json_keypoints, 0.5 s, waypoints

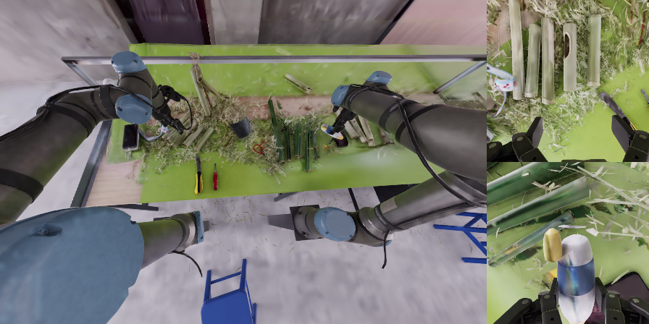R 495 -594 91, -12 7 -99, 85 -51 -14, 48. L 469 296 193, 0 -1 -100, -52 -85 1, 87. Camera 48 15 760, 38 -7 -92, -8 -100 4
{"right": {"points": [509.9, -601.4, 209.3, 466.2, -576.3, 95.3, 523.8, -610.8, 85.8]}, "left": {"points": [468.4, 296.7, 313.1, 440.8, 249.9, 193.3, 497.1, 341.3, 192.8]}}

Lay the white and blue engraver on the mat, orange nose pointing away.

{"right": {"points": [451.1, -467.5, 246.6, 429.1, -470.9, 127.9, 455.8, -474.6, 126.1]}, "left": {"points": [468.6, 296.6, 313.1, 440.7, 249.7, 193.4, 497.2, 341.3, 192.8]}}
